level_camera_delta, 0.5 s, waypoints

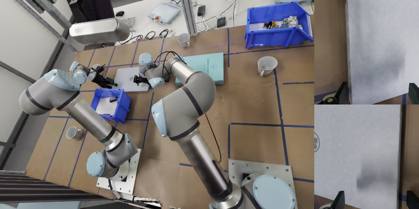R -421 900 633, -42 90 7, 89 43 -15, 88. L -674 897 677, 43 90 -7, 89 -44 -16, 87. Camera 927, -30 84 44, 94 34 0

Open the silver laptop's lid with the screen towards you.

R497499492500500499500 L496500493500500501499
